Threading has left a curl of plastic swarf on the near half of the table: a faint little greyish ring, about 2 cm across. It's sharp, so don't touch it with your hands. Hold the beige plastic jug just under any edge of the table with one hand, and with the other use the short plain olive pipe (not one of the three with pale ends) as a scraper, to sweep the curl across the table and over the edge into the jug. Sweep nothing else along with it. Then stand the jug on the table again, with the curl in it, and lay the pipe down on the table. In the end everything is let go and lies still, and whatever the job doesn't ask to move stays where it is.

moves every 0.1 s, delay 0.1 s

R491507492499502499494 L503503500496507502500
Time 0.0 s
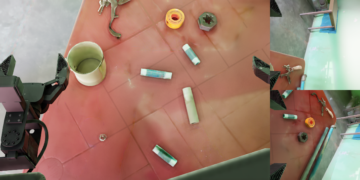C573 R582662328462559571589503545108e602649206 L444661327497528596600501503109e453652182

R483515484497504499494 L507507500492513504500
R475520478496504500489 L504505501492515506500
R476520479496504500491 L506505502492516506500e456490516
R475520478496504500489e491491475 L505506502492516506500e456488519
R475519478497504499492e494489475 L505506502492516506500
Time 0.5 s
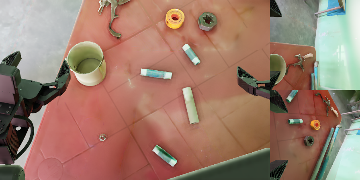C573 R574669321469562572592502538098e596648199 L448665326517541590598506479109e439650187

R476520477496504499489 L506507501491516506500
R475521477496504500492 L506507501491516506500
R475520478496504500489 L506507502492515506500
R475520477496504500492e498488482 L506508502492515506500
R475519478496503500489e503488484 L507508501491516506500
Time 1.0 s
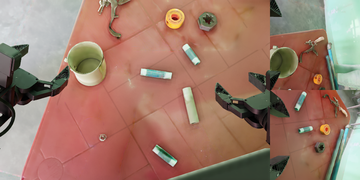C573 R564678311477566571595502530084e591643188 L451669326536557574587509451109e421642198

R477521477496503499492 L506507501491516506500
R476521477496504499488 L505507502491516506500
R474521476495504500491 L505508502491516506500
R476519479496503500488e503494494 L504506503492514505500
R480516483497503500492e509496497 L504505502494512505500
